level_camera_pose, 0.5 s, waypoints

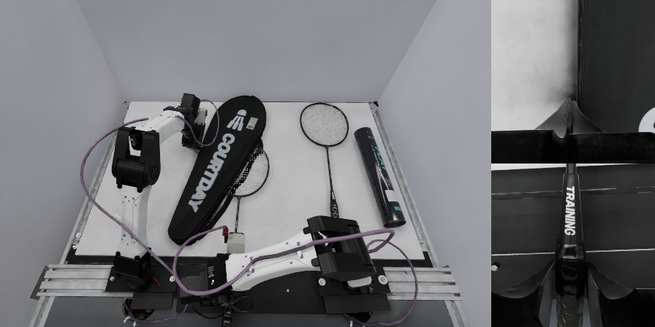R -50 814 150, 1 91 41, 100 0 -3, 26. L -199 834 651, 9 92 37, 98 -3 -19, 0. Camera 854, -1 82 57, 100 1 0
R487704287501591541600500497026 L450709413509592537598497481000

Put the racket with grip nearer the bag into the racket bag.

R483704301499591541600499504000 L450708413509592538598498483000
